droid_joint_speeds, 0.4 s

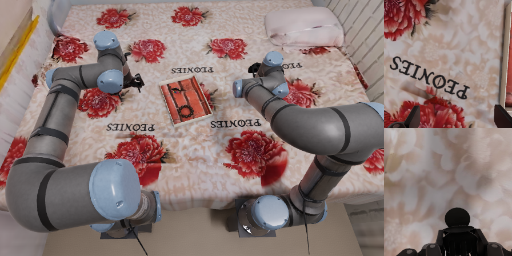R joints -83 -108 -105 -49 90 -1, 609 -363 102, 13 1 -99, 13 -99 0, 41. L joints -81 -87 -103 -75 91 -12, 504 261 268, 9 3 -100, 37 -93 0, 87. Camera -85 -23 999, 49 0 -87, -1 -100 -1

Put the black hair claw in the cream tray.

[0.01, -0.01, 0.01, 0.00, 0.00, 0.00, 0.99, 0.00, 0.00, 0.00, 0.00, 0.00, 0.00, 0.00]
